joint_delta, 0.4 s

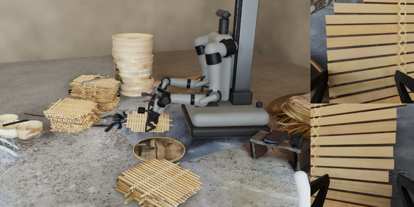R joints 21 -3 2 -116 -4 68 -12, 484 -152 75, 49 19 -85, -2 -97 -23, 90. L joints 11 7 -8 -105 14 63 -2, 503 99 73, 44 -28 -85, -15 -96 24, 90. Torso joints 11. Base. Camera 555 1966 908, -5 -94 -34, -100 5 0

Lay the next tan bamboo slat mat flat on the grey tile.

R592552524453513449471499 L592521464461485447520499 B500500500
